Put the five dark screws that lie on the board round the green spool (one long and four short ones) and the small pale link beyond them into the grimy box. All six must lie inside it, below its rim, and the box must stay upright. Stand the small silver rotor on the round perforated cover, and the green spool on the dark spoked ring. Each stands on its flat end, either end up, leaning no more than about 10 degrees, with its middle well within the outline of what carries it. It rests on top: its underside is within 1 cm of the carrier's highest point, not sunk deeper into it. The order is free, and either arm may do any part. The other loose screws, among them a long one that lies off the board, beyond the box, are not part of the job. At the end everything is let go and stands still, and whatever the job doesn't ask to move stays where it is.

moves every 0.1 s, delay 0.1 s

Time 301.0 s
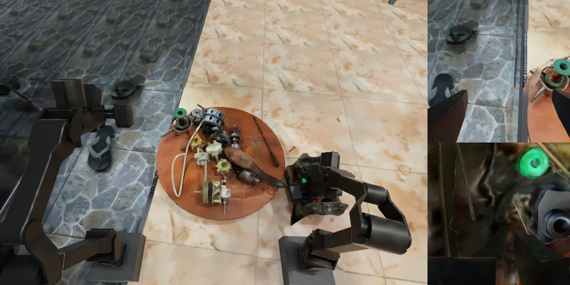C557 R587715331498598519599501510004 L422634368502561579600500498069

R500500500500500500512
R500500500500500500511
hold
hold
hold
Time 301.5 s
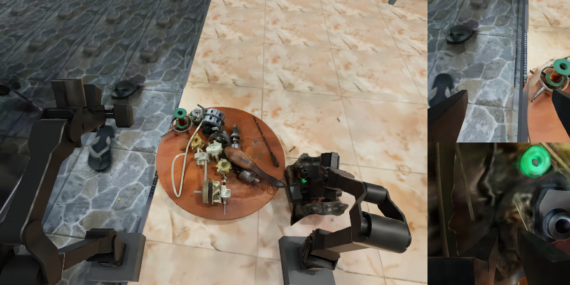C557 R587716331498598519599501510016 L422634368502561579600500498069

hold
R499495499
R500488500
R500485501
R500489500
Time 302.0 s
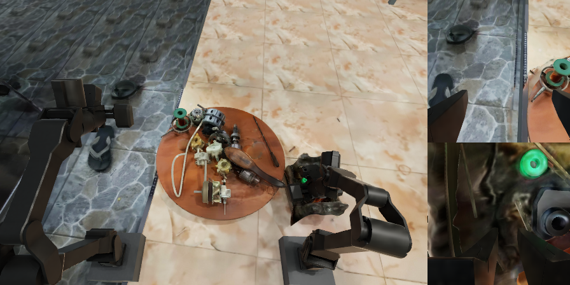C557 R587712331498598519599501510016 L422634368502561579600500498069

R500489500500500500513
R500487500500499500513
R500484500500500500508
R500488500
R500494500
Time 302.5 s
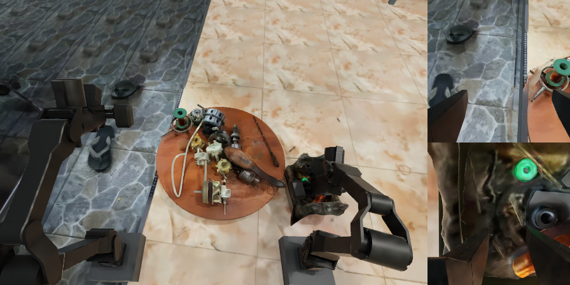C557 R587706331497598519599501511031 L422634368502561579600500498069

hold
hold
hold
R501494507502500500500
R501476524508502499500
R499452543515504497500
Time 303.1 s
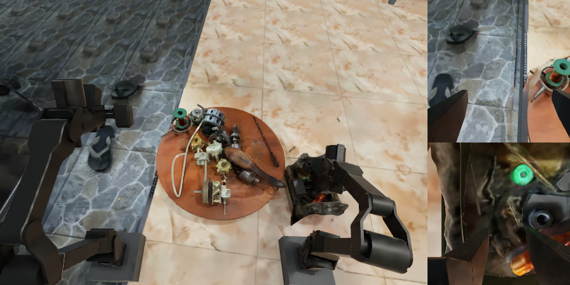C557 R587703334498598521599500510031 L422634368502561579600500498069

R495428556522506498500
R490408558527506499500
R484395550529506502500
R479392536529505505500
R478399522526504506500
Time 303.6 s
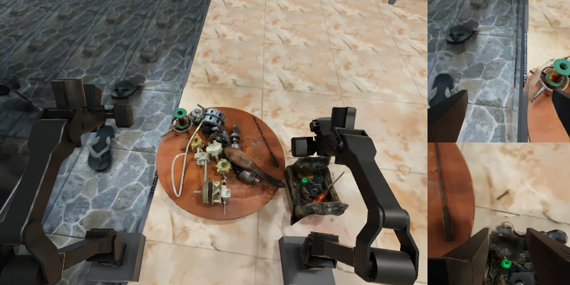C557 R582657362502578563600498499031 L422634368502561579600500498069

R481419510520503506500
R488450503512501504500
R496481500504500502500
R500497500
hold
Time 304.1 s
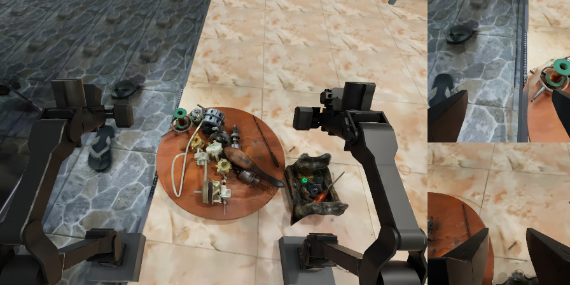C557 R577634365501564577600504496031 L422634368502561579600500498069

hold
hold
hold
hold
hold
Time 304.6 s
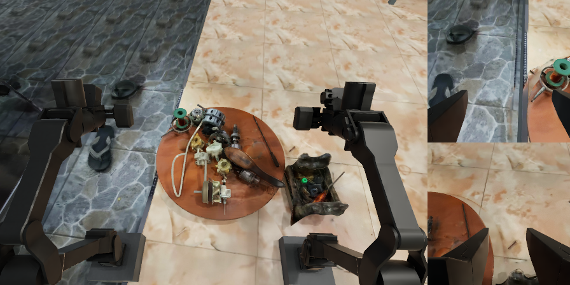C557 R577634365501564577600504496031 L422634368502561579600500498069

hold
hold
hold
hold
hold
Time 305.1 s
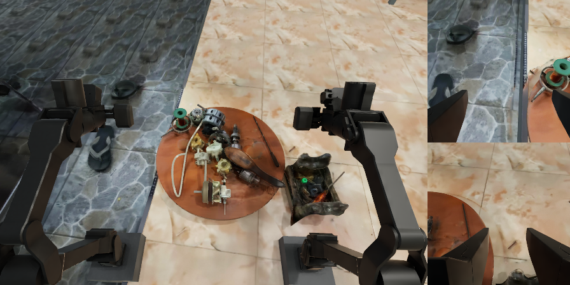C557 R577634365501564577600504496031 L422634368502561579600500498069

hold
hold
hold
hold
hold
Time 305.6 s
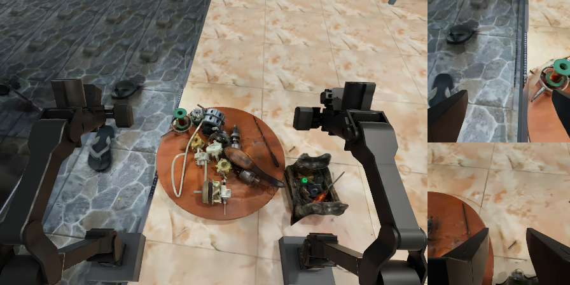C557 R577634365501564577600504496031 L422634368502561579600500498069

done
